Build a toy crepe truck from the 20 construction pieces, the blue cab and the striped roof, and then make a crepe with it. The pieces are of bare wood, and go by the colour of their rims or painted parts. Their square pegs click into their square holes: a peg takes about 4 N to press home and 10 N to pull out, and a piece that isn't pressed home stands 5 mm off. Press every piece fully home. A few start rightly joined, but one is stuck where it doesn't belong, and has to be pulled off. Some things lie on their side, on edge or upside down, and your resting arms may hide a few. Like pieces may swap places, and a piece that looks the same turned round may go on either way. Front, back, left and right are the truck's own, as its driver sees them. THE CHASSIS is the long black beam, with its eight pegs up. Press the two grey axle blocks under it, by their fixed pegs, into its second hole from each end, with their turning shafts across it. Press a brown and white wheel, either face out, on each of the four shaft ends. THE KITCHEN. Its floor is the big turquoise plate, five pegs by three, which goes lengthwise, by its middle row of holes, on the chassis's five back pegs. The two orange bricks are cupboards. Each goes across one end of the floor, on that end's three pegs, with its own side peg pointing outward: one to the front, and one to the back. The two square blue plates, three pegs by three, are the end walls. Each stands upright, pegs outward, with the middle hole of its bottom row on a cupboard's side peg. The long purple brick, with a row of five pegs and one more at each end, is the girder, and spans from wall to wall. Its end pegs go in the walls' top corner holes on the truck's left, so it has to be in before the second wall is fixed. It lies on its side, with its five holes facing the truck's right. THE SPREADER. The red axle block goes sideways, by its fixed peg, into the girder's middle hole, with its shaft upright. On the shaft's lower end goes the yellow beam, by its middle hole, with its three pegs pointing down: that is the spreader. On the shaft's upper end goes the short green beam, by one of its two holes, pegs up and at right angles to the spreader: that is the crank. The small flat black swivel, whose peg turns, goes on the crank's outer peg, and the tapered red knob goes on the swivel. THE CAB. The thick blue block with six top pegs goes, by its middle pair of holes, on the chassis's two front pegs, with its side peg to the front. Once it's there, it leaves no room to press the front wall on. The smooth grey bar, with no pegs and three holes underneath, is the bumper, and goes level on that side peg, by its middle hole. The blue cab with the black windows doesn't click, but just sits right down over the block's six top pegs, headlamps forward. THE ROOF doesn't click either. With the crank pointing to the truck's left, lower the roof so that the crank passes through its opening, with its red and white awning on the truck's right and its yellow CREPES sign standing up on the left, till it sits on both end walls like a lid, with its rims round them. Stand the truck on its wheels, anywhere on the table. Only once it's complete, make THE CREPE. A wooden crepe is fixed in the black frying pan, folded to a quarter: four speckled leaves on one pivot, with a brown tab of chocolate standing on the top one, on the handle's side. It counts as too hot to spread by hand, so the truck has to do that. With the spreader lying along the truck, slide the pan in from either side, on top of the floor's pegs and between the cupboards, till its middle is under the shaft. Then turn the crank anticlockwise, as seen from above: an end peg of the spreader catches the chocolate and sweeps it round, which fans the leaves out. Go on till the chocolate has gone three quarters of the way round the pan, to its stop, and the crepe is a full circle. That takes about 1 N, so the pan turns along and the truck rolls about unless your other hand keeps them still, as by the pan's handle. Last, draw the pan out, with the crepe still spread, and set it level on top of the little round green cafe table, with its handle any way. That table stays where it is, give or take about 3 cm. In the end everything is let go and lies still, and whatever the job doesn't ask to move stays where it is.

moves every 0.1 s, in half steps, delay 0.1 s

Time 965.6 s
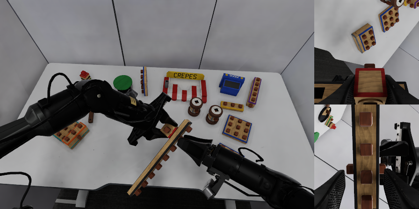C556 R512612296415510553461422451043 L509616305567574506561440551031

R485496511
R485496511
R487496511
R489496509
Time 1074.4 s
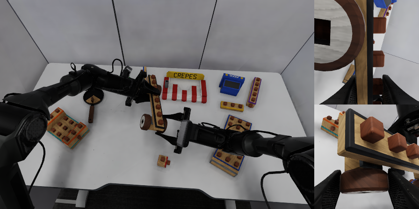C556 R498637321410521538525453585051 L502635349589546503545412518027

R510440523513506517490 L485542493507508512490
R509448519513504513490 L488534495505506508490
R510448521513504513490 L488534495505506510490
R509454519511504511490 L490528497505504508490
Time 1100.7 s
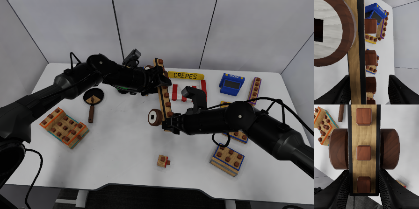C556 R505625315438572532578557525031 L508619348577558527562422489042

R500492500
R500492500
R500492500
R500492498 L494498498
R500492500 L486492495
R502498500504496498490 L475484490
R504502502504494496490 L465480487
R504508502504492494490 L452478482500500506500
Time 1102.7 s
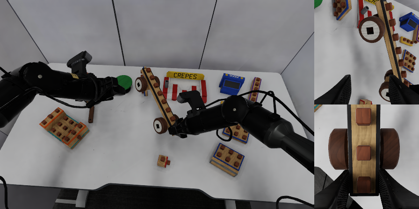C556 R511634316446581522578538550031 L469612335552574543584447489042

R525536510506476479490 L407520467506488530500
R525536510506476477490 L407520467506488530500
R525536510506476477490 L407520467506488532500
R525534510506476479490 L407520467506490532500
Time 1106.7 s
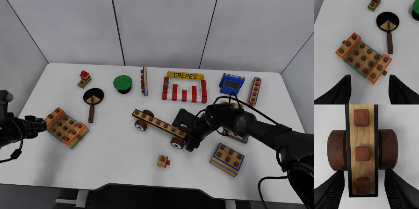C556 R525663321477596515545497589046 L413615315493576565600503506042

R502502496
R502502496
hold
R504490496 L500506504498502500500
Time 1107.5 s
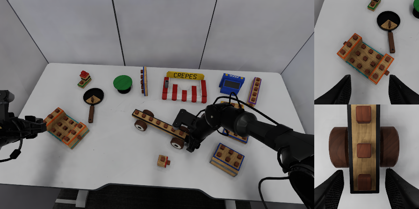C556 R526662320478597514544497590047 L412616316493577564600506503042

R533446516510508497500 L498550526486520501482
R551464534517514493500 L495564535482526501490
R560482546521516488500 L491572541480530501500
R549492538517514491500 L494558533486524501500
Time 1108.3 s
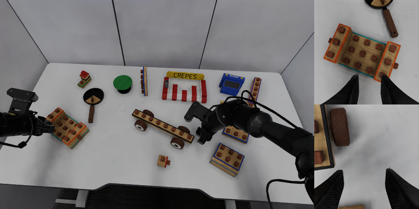C556 R539658329489595530553479582047 L410637325505588548597508475024

R563490559536514495500 L489564543482528501500
R556490554534512495500 L491558539484526501500
R554486556538508499500 L491562539484528501500
R553482558542504503500 L491566541484528503500
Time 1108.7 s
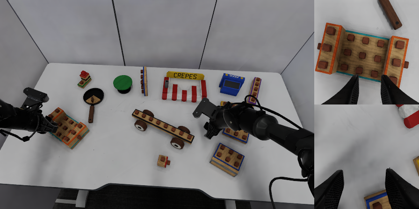C556 R549658337496589546557464574047 L409648330511592537591506459024

R539484545535502505500 L494552533488522501500
R523482536535494511500 L496550528488518501500
R512484529535488517500 L498552528488518501500
R497486514534482528500 L500554526490516501500
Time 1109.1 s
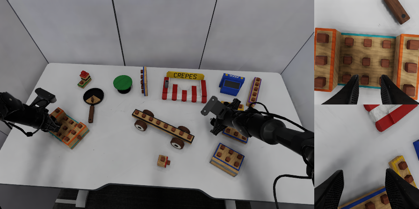C556 R555657344493578562558453567047 L407658334513595528585503448024

R482486499529478534500 L504552522492514501500
R464490477517474539500 L507542516496510500500
R453494461509470541500 L509536513498508500500
R448496446501470542500 L509522511
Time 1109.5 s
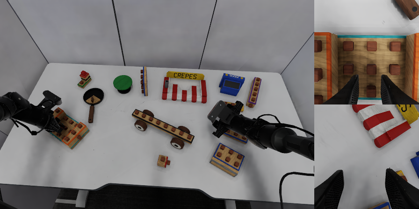C556 R552656343473566570558453567047 L406666337514596523582502443024

R447496438495470542500 L511512507
R448496428489472541500 L510506505
R450494424485472541500 L510502503
R456494423483476539500 L510502503
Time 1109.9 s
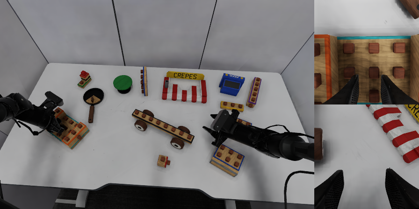C556 R543655333448559562555468577047 L406668337513596523581503442024

R463492429484478533500 L510502503
R474492450488486523500 L510502503
R479494457489488519500 L506502502
R483494463489490517500
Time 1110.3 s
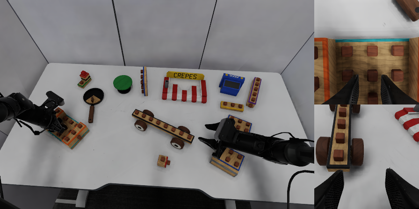C556 R537654323432554550550484585047 L407668338514596523581502442024

R488494471491494515500
R484498479493494513500
R483502487495496510500
R481504489495496510500
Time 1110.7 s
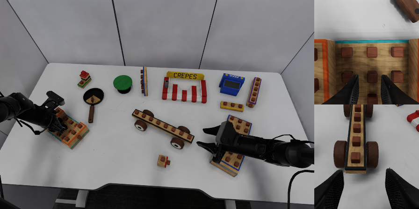C556 R535654318427551545547491588047 L407668338515596523581502442024

R483502493497498508500
R484502497498500506500
R484504501
R484504503
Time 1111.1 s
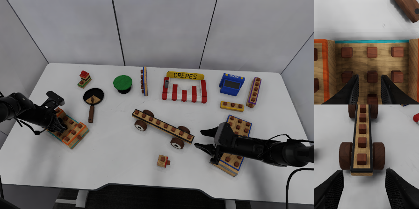C556 R533655317425550543546494588047 L407668338515596523581502442024

R488504505500500504500
R492502503
R496500502
R498496504
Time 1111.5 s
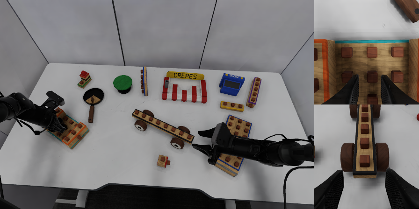C556 R531656317424550542546496589047 L407668338515596523581502442024

R498494504
R498494504
R498494504
R498494504
R498496502
hold
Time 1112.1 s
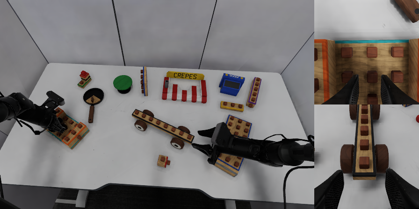C556 R531656318424549543547495588047 L407668338515596523581502442024

hold
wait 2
R488508507 L502504498498500500500
R479514512 L504510498496498500500
R473514516 L506512498
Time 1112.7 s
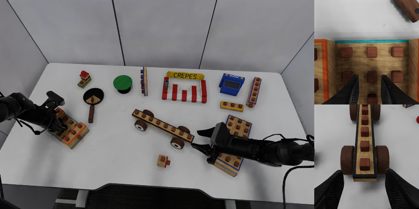C556 R530656318424549542546495589047 L408668338515596523581502441024

R479512516 L504510498
R485512515 L502510500
R491514513 L502512500
R491514513 L502514500
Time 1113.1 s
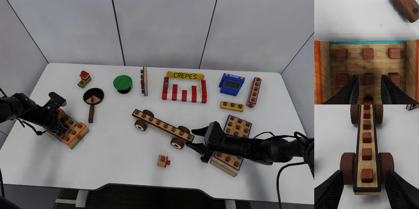C556 R526658320423548542546496589047 L409670338515596521581500441024

R493514511 L500514502
R493514511 L500514500
R495514510 L500512500
R497512508 L502510500
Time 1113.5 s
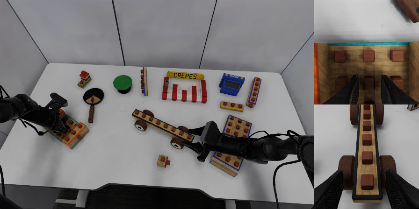C556 R523659321423548542546496589047 L409672338515597521581501441024

R500510506498502496460 L502508498500500498475
R504506506498502496460 L502506498500500498475
R504506504498502496467 L502504496500500500487
R504506504498502496470 L500504496498498500487
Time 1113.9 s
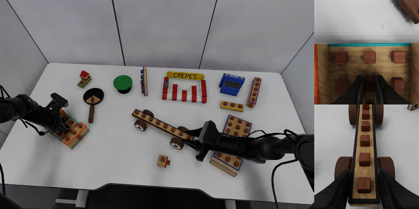C556 R523659321423548542546496589031 L409672338515596522581500441013

R504506504500500494470 L500504496498498500487
R506506502500500496470 L502504496
R506506502 L500504496
R504506500 L500504496
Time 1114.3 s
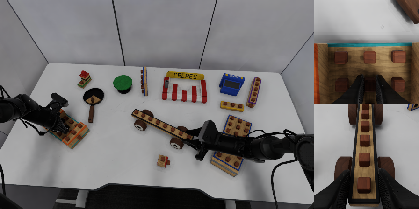C556 R522659322423548542546496589031 L409672339515596522581500441013

R504506500 L500504496
R504506500 L500504496
R504504500 L500504498
R504504500 L500502498
R504504500 L500502498
R504504500 L500504496
R502504500 L500504496
L500504498
L500504498
L500504498
L500502498
L502494498
L504484498
L510472499
L514458501
L529444506
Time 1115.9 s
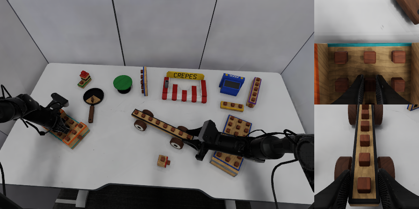C556 R522659322423548542546495589031 L410672338515597520582500443013

L539434513
L554428520508502501490
L566428521508500501490
L555438518508500501490
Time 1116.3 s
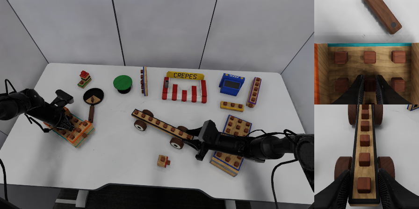C556 R522659322423548542546495589031 L417666337515597518582498442013

L559440518508498501490
L565440515508498501490
L573438517508498501490
L580440518508498499490
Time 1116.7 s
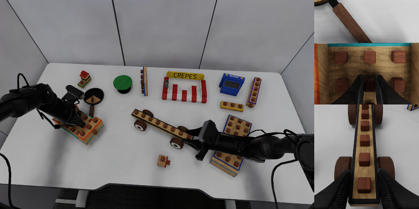C556 R522659322423548542546495589031 L428661338514597517582498443013

L582444518510498499490
L582448518510498499490
L584448518510498499490
L584448520510498499490
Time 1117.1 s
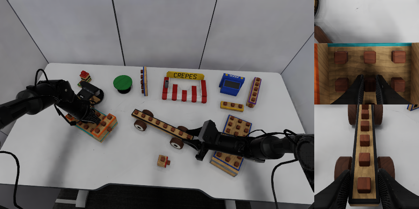C556 R522659322423548542546495589031 L442657338514597518583498444013

L584450518508498499490
L586456518508498499490
L585460516506498500490
L586460518506498500490
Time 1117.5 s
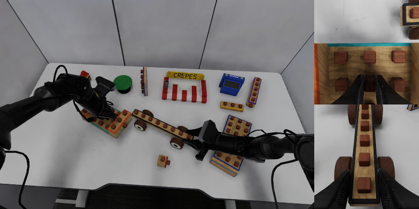C556 R523659322423548542546495589031 L456652339513597519584499445013

L586462518506498500490
L587464515508496497490
L585464514508496497490
L587470515508498497490
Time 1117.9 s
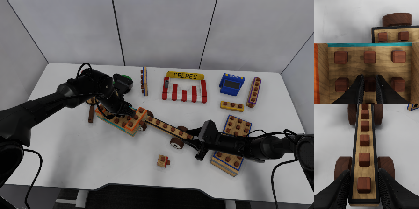C556 R523659322423548542546495589031 L470650340512597520584500446013

L585474516506498498490
L571476517506498498490
L561480513506498498490
L551482512508498497490
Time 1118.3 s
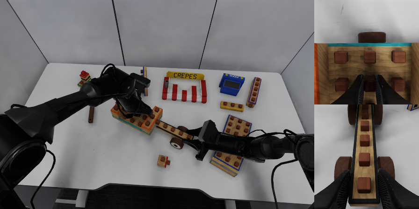C556 R523659322423548542546495589031 L483651341512597520585500448013

L545482513508500497490
L537484511508500497490
L529484512508500497490
L523484512508500497490
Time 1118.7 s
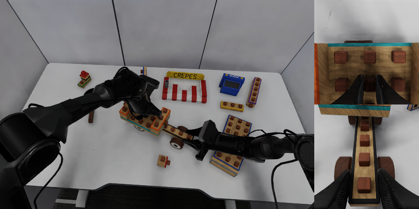C556 R523659322423548542546495589031 L490653341511597520586501448013

L519482513508500495490
L519482515508500495490
L517484515510502495490
L519484517510502495490
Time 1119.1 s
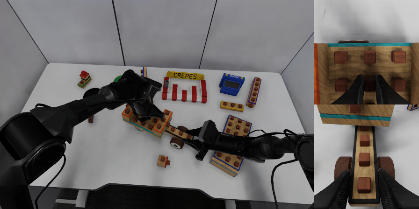C556 R523659322423548542546495589031 L491655340510598519586501449013

L515484517510502495490
L511482515508502495490
L509482513508502495490
L507482514506502496490
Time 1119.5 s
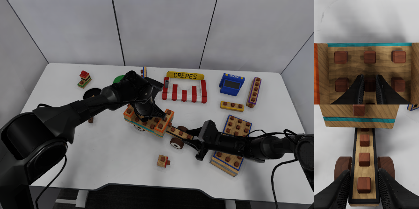C556 R523659322423548542546495589031 L493655341511597521586501449013

L509482511506502496490
L507482512506502498490
L507482512506502498490
L505484510506502498490
L504486506
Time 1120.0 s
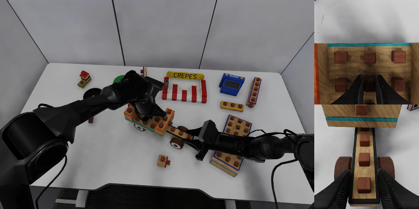C556 R523659322423548542546495589031 L493655342511597521586501449013

L502490504
L502490502
L502490502
L500492502
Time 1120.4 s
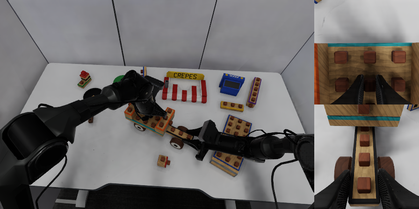C556 R523659322423548542546495589031 L493654342512597522586502449013

L500494500
L500496500
hold
hold
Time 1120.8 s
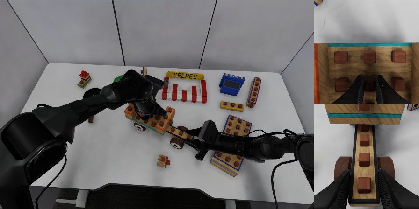C556 R523659322423548542546495589031 L494653342512597523586502448013

hold
L500506498
L502512496500498500490
L502510496
L500510496
L498508496
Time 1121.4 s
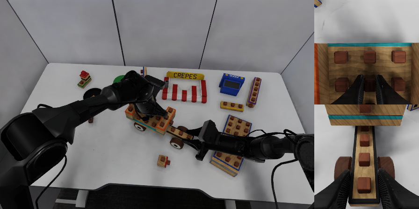C556 R523659322423548542546495589031 L494654342513596524585502448013

L496508496
L496508496
L496508496
L498506498
hold
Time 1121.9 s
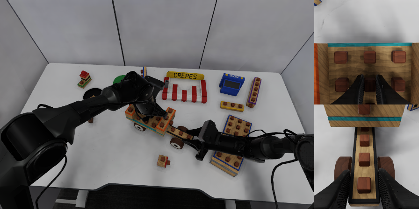C556 R523659322423548542546495589031 L494654342512596524586502448013

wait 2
L498502500
L496502500
L496506500
L496508500
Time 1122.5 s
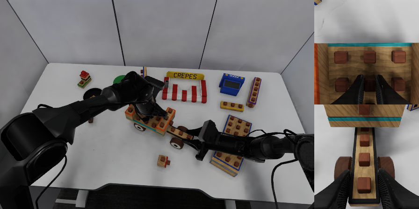C556 R523659322423548542546495589031 L494654342512596524586502449013

L496508500
L498506502
L498508502
L498508502
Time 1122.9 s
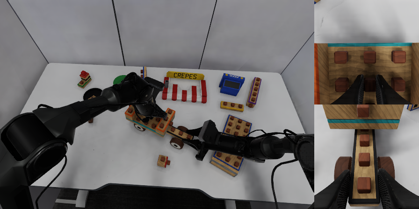C556 R523659322423548542546495589031 L494655342512596523586502449013

L496508502
L496508502
L496508502
L496506500
L496506500
L498506500
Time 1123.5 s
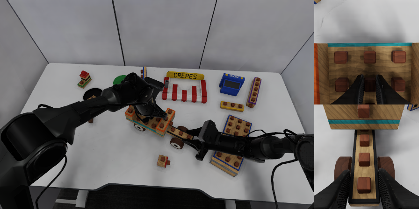C556 R523659322423548542546495589031 L494655342512596524586502449013

L498506500
L498504500
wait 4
L491528487492498507490
L484554475485498511490
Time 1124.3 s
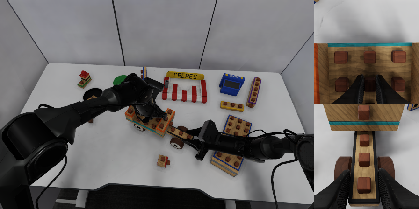C556 R523659322423548542546495589031 L494656342512596524586502449013

L477570466479498516490
L468592454472498522490
L458616443464496529490
L455622441464496529490
L455620439464496529490
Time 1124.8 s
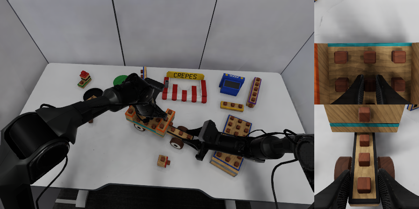C556 R523659322423548542546495589031 L494657342512597523586502449013

L457614441466496527490
L458610443468496526490
L458610443468496526490
L471576460479498518490
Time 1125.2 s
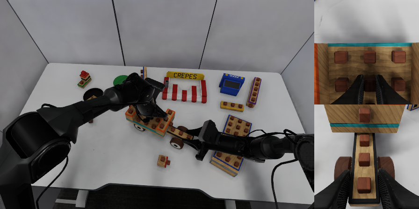C556 R523659322423548542546495589031 L494657342511597522586502449013

L484542477491498509490
L495518492498500502490
L504496504506500496490
L502504500
L502508498
L502508498
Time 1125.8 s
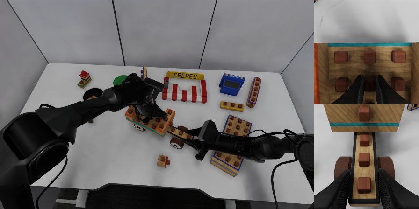C556 R523659322423548542546495589031 L494657342512597523586502449013

L502508498
L502508498
L502508498
L502508498
L502508498
L500508498
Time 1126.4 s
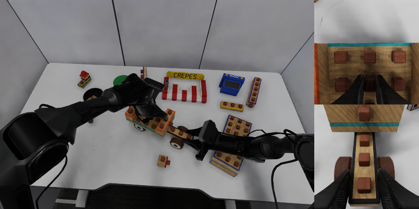C556 R523659322423548542546495589031 L494657342512596524586502449013

L500508498
L500506498
L500506498
L500506498
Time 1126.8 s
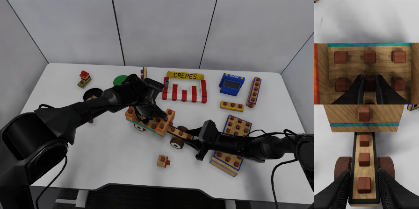C556 R523659322423548542546496589031 L494657342512596524586502449013

L500506498
L502506498
L500506498
L491532487490498507490
L480558473483498513490
L473574464477496518490
L464598453470496524490
L453620441462496529490
L449632432456494533490
L451622437460494531490
L451620437462494529490
L451612437464496527490
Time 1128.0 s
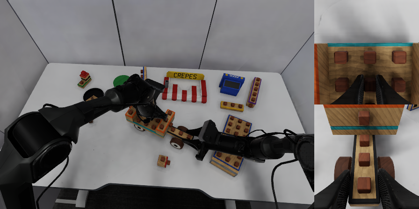C556 R523659322423548542546496589031 L494658342510597522586502449013

L451612437464496527490
L451612437464496527490
L451612437464496527490
L451612437464496527490
L451612437464496527490
L467576456477496518490
L480538475489498509490
L493508492498498500490
L502486506506500496490
L502492504
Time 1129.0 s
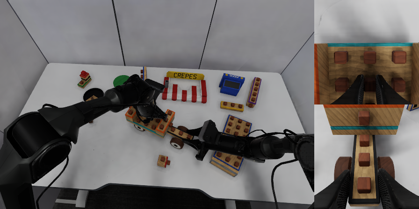C556 R523659322423548543546495589031 L494658342511597523586502449013

hold
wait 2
L500498500500500500514
L500498500500500500511
L500498500500500500509
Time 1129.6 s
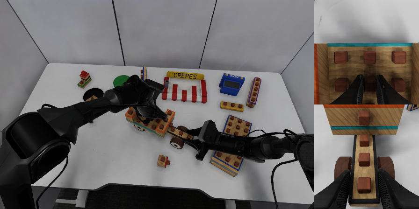C556 R523659322423548543546495589031 L494658342512596524586502450019

L498496498
L498494498
L498496498
L496486498
L496474498500498500500
L494460502502496500500
L496446506504494498500
